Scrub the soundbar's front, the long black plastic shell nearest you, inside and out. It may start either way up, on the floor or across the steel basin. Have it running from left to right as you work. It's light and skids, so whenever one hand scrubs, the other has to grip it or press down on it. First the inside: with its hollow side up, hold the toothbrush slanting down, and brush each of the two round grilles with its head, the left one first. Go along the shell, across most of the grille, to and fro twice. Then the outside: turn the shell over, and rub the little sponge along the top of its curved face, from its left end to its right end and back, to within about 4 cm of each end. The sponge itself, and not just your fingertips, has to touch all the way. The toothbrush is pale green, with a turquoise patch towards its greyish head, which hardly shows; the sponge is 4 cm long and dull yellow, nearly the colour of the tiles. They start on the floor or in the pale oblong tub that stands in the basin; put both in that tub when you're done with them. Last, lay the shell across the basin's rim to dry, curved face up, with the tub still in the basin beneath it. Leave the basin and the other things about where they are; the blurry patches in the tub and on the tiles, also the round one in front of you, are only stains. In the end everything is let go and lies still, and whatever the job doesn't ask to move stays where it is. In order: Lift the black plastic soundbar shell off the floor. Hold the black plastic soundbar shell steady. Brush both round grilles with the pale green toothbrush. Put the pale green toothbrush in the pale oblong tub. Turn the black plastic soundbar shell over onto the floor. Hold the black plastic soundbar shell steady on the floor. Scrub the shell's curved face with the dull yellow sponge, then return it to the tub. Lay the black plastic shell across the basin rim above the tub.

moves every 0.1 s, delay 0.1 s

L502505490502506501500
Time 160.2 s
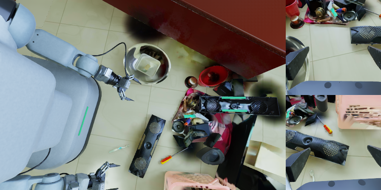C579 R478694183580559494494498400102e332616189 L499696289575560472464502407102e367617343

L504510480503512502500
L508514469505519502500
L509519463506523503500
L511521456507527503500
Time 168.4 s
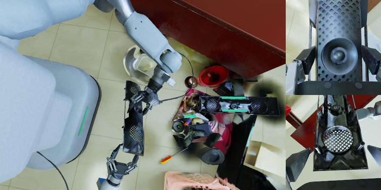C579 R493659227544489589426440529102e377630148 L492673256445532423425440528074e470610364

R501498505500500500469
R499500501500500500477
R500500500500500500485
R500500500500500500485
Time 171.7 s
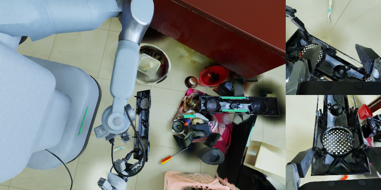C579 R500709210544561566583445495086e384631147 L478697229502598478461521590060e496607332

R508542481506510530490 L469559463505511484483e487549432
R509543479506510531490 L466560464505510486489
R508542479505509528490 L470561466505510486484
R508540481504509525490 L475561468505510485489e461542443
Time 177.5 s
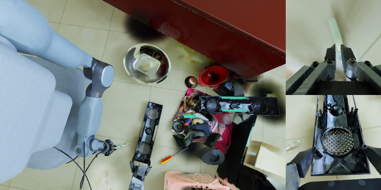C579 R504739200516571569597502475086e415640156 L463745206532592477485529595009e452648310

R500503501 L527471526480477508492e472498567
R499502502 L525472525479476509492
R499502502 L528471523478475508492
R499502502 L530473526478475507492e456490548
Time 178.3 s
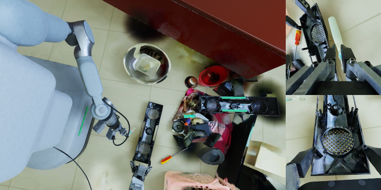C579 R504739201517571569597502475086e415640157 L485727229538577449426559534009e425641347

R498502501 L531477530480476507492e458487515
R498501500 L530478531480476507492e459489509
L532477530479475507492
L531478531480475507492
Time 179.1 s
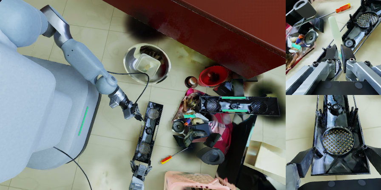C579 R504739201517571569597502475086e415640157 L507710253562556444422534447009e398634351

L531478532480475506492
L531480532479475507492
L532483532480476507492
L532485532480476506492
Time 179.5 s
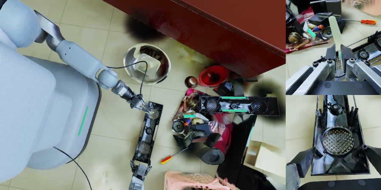C579 R504739201516571569597502475086e415640157 L519703266574548453444506417009e389635342

L531498532480475506492
L530511533480475507492
L519534522489485505492e514512489
L511548512496494501492e524511503
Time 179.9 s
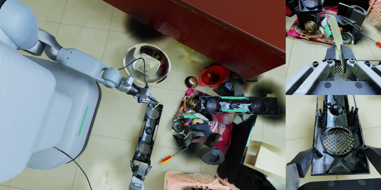C579 R504739201516571569597502475086e415640157 L529707277583544466472479406009e387639332

L501548503
L499538500
L501523499
L502517500e514503507
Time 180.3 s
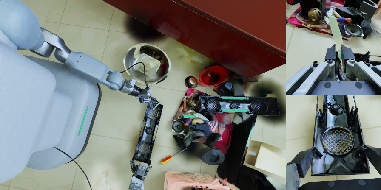C579 R504739201516571569597502475086e415640157 L529723278583545466473479406009e394642333

L502513499e514502510
L502512499
L502506498
L501504500
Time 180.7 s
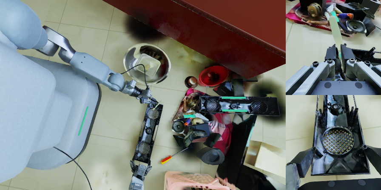C579 R504739201516571569597502475086e415640157 L530727277583544466473479406009e397643334

L499503500
L499503500
L499503500
L499502500
L499502500
L499502500
L499502500
L499502500
L499502500
L499502500
L499501500
L500500500
L499500496
L498500492e504500505
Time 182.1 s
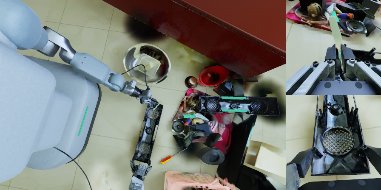C579 R504739201516571569597502475086e415640157 L530727277583544466473479406009e398643334

L494501478e505502500
L491502467
L493502470
L496500479
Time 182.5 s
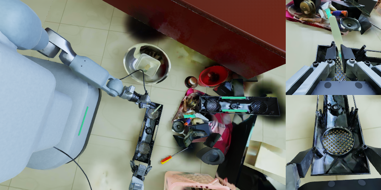C579 R504739201516571569597502475086e415640157 L526728267583545466473478406009e399644333

L499499483e508502501
L501498495e510499510
L506496511
L511494529
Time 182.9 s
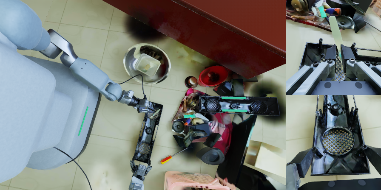C579 R504739201516571569597502475086e415640157 L526729266583545466473478406009e401644334

L513494535
L510496529
L509496523
L507496521
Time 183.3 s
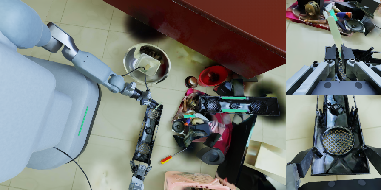C579 R504739201516571569597502475086e415640157 L530728276583544465473478406009e402642339

L504497508
L499499490
L493501472
L491502464
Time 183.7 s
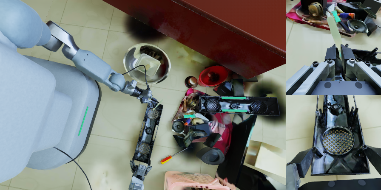C579 R504739201516571569597502475086e415640157 L529728275583545467473479406009e402643338

L494501472
L497501479
L498502482e508504496
L500501494e509500505
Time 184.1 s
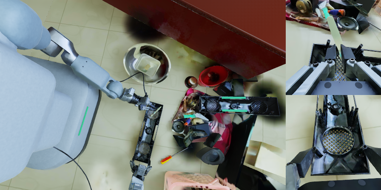C579 R504739201516571569597502475086e415640157 L527729265583544467474479406009e402644335

L504500511
L510497529
L512497537
L510496530
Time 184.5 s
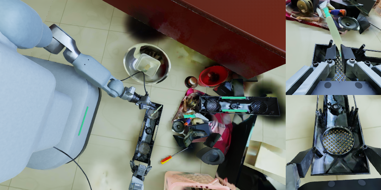C579 R504739201516571569597502475086e415640157 L529729273583544465473478406009e404643339

L508495524
L506495520
L503497506
L499499489
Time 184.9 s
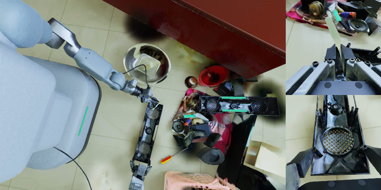C579 R504739201516571569597502475086e415640157 L531728280583545466473479406009e404642342

L495500476
L494500475
L496502479
L497501483
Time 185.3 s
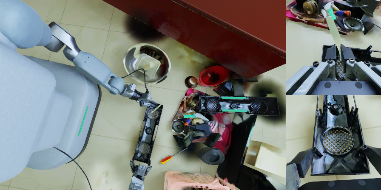C579 R504739201516571569597502475086e415640157 L528729271583545466473479406009e404643339

L498500487
L498499490
L499498491
L500500492
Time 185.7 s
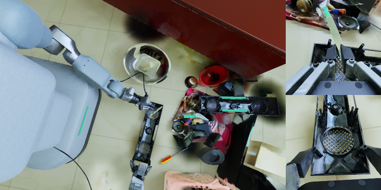C579 R504739201516571569597502475086e415640157 L527730268583545466473479406008e404644336

L500500491
L500500492
L499499493e506500503
L500498496e506500505
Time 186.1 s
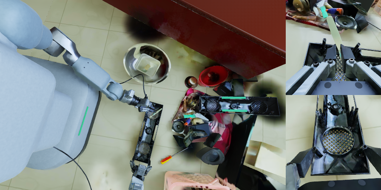C579 R504739201516571569597502475086e415640157 L527730265583545466474478406008e404645335

L501498498
L501497499
L501497499
L500500500
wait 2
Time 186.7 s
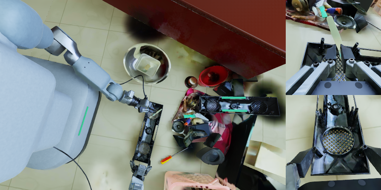C579 R504739201516571569597502475086e415640157 L527730264583544466473479406008e405645336

hold
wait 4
L500487499
L501473498
R505496507500501500490 L505464479499509493493
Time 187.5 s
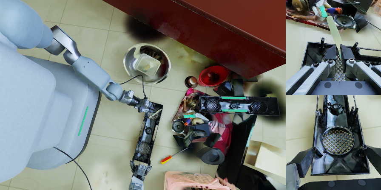C579 R504739201516571569597502475086e415640157 L526727264582546466473479406008e406644337

R510492514 L511461461497516487493
R521492531500502499490 L512476453497519485493
R530492546501502498490 L512488452497520484493
R532493548501502498490 L511507457498518486494
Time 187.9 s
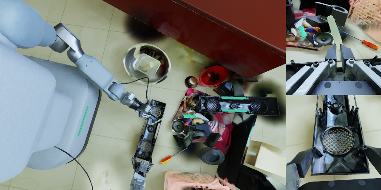C579 R509739210518572567596503472086e417642160 L529717246578527443446483418008e413645337

R529494540501502498490 L510518463498516488494
R521498525 L506525480499509494494
R514502517 L505528497
R508502507 L501522501
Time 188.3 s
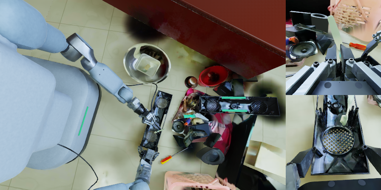C579 R516740221520572567595502470086e421644167 L532725237571519433434488426008e424649330

R505499503 L501514499
R502498501 L502505499
R502498501 L502502500
R502497501
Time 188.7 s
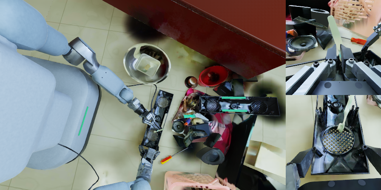C579 R517740222520572567595502470086e423644168 L532728237572518433434488426007e426650327

R502497501
R502497502
R502498502 L501497498
R502498501 L501497499
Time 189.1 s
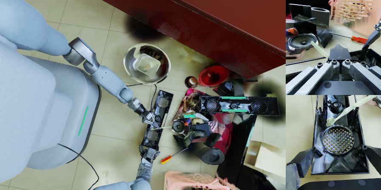C579 R517740222520572567595502470086e423644168 L532729237572519433434488426000e427650326

R500500500 L500500500
L500500500
hold
L501497499
